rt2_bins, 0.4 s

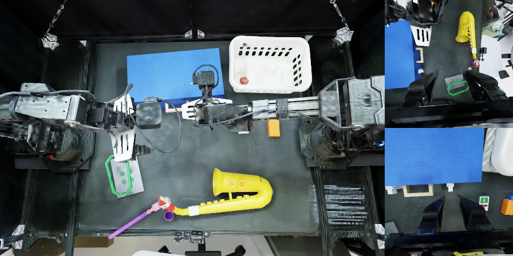R 104 -34 92, 38 3 -92, 7 -100 0, 29. L -26 119 264, -7 -45 -89, -99 -10 13, 60. Camera -136 -5 860, 22 2 -98, -1 -100 -2

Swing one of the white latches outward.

0 136 129 117 128 133 128 135 128 128 128 128 128 128 0
